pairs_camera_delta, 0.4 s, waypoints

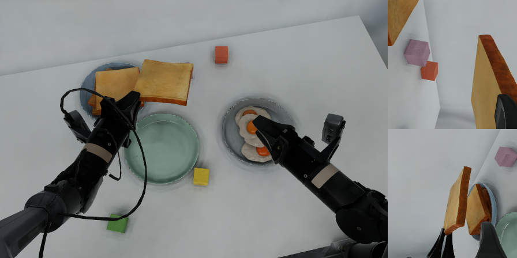R 131 -3 559, -59 -61 53, 30 45 84, 35. L -126 -63 607, 36 -77 52, -3 -57 -82, 8. Camera 697, 0 -37 -93

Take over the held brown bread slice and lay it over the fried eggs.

R: position x=-33 y=+1 z=+0 rotation rx=-2.4 ry=-8.0 rz=+5.7 grip=-1 | L: position x=+43 y=+12 z=-7 rotation rx=+0.7 ry=+4.0 rz=+4.4 grip=-2
